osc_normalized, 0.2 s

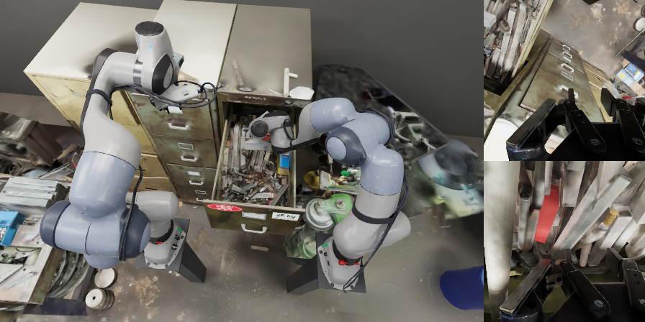R 565 21 1199, 61 4 -79, -8 100 0, 51. L 341 329 1563, 13 8 -99, -52 85 0, 42. Camera -289 12 2278, 51 5 -86, 10 -99 0

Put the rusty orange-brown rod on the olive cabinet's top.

[-0.002, 0.000, -0.002, 0.000, 0.000, 0.000, -0.18, 0.000, 0.000, 0.000, 0.000, 0.000, 0.000, 0.05]
